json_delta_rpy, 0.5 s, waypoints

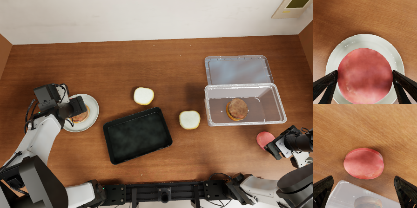R 166 -461 54, 19 1 -98, -51 86 -9, 92. L 350 374 85, 49 17 -86, 33 -94 1, 83. Camera 67 26 789, 37 -1 -93, -5 -100 -1

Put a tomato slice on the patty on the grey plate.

{"right": {"position": {"x": -0.3, "y": 1.8, "z": -1.8}, "rotation": {"roll": 0.3, "pitch": -0.1, "yaw": -0.3}, "grip": 1.00}, "left": {"position": {"x": 0.0, "y": 0.1, "z": -8.6}, "rotation": {"roll": 0.0, "pitch": 0.2, "yaw": 0.0}, "grip": 0.85}}
